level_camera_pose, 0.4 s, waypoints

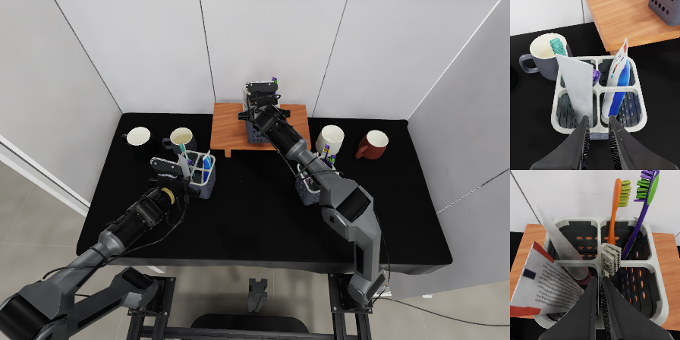R 34 621 563, -3 67 74, 100 -2 6, 3. L -196 714 379, 17 64 75, 97 1 -23, 17. Camera 883, 2 87 50, 100 -2 0
R509655391497567574600498506003 L451678345517564575597501477017

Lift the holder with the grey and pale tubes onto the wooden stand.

R509657391495565575600499508000
